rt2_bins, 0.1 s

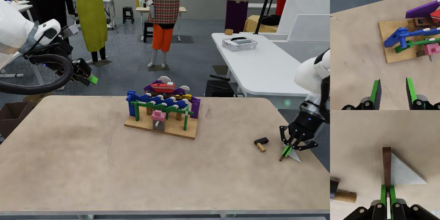R 372 -473 19, -32 39 -86, -73 -69 -4, 7. L 512 255 235, 32 -55 -78, -38 -82 43, 41. Camera -75 5 557, 79 -3 -61, -2 -100 2

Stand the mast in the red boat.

0 128 128 136 127 128 128 254 128 128 128 128 128 128 138
